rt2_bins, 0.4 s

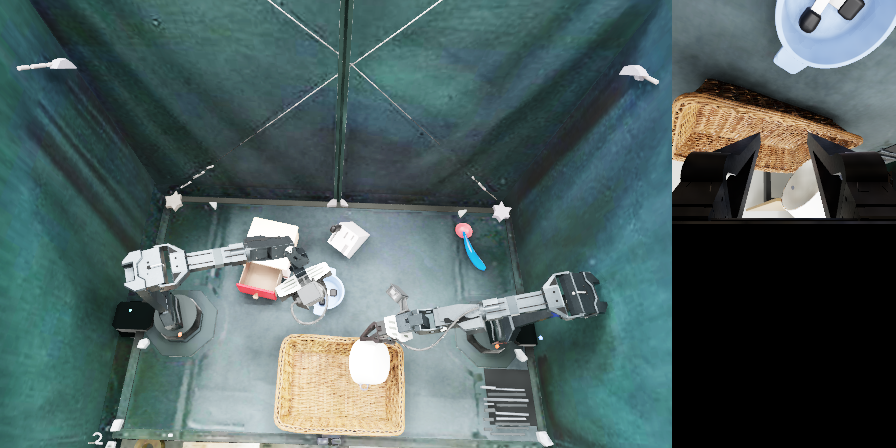R -60 -91 153, -14 81 -57, -11 56 82, 42. L 29 57 151, -47 -34 -81, 51 -86 7, 39. Camera -281 14 1317, 43 -1 -90, 4 -100 2

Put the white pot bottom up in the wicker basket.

0 116 128 115 71 139 124 255 149 135 105 142 106 77 71
